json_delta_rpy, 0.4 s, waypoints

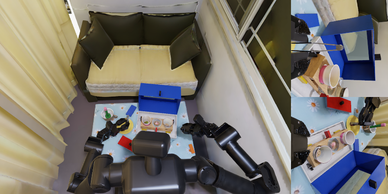R 331 -246 248, 41 59 -70, 82 -57 -1, 0. L 457 160 114, 61 -72 -32, -76 -64 0, 20. Camera -143 45 1392, 54 -3 -84, -5 -100 1

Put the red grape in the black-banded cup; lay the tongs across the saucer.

{"right": {"position": {"x": 0.2, "y": 0.3, "z": 0.1}, "rotation": {"roll": 0.4, "pitch": -0.5, "yaw": 0.1}}, "left": {"position": {"x": 0.8, "y": -0.5, "z": 0.9}, "rotation": {"roll": -0.6, "pitch": -0.2, "yaw": 0.0}, "grip": 0.17}}
